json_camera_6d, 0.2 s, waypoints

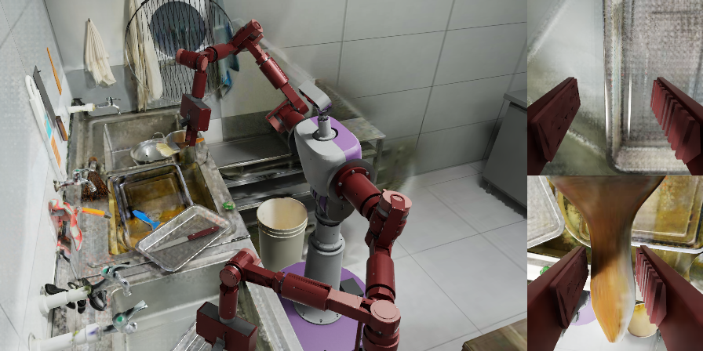R -279 -133 1490, -22 88 43, -53 -48 70, 32. L -109 510 1075, -9 90 43, -87 -28 39, 50. Base. Camera 970, 0 -83 -56
{"right": {"position": [-0.279, -0.133, 1.490], "rotation": [-0.817, 0.072, -0.572, -0.531, -0.478, 0.699], "gripper": 0.032}, "left": {"position": [-0.109, 0.510, 1.075], "rotation": [-0.475, 0.341, -0.812, -0.875, -0.282, 0.394], "gripper": 0.050}, "base": [0.000, 0.000, 0.000]}

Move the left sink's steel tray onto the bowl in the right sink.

{"right": {"position": [-0.279, -0.133, 1.490], "rotation": [-0.817, 0.072, -0.572, -0.532, -0.477, 0.700], "gripper": 0.000}, "left": {"position": [-0.108, 0.527, 1.086], "rotation": [-0.477, 0.342, -0.810, -0.874, -0.279, 0.397], "gripper": 0.050}, "base": [0.000, 0.000, 0.000]}
